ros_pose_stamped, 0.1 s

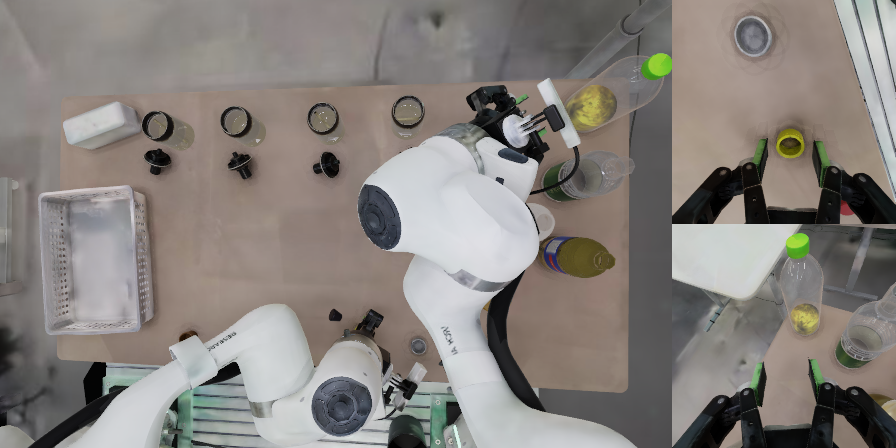R 613 -402 205, 45 -62 -65, -86 -49 -13, 48. L 242 -142 24, -1 1 -100, -87 49 1, 49. Camera 449 -206 852, 1 14 -99, 0 -99 -14
right_pose: {position: {x: 0.6128, y: -0.4020, z: 0.2053}, orientation: {x: 0.770, y: -0.480, z: 0.390, w: 0.160}}
right_gripper: {position: 0.0478}
left_pose: {position: {x: 0.2420, y: -0.1423, z: 0.0243}, orientation: {x: 0.503, y: -0.865, z: -0.005, w: 0.001}}
left_gripper: {position: 0.0490}

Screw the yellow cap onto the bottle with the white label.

right_pose: {position: {x: 0.5921, y: -0.3875, z: 0.2190}, orientation: {x: 0.805, y: -0.456, z: 0.370, w: 0.086}}
right_gripper: {position: 0.0479}
left_pose: {position: {x: 0.2423, y: -0.1431, z: 0.0133}, orientation: {x: 0.503, y: -0.865, z: -0.004, w: 0.001}}
left_gripper: {position: 0.0488}
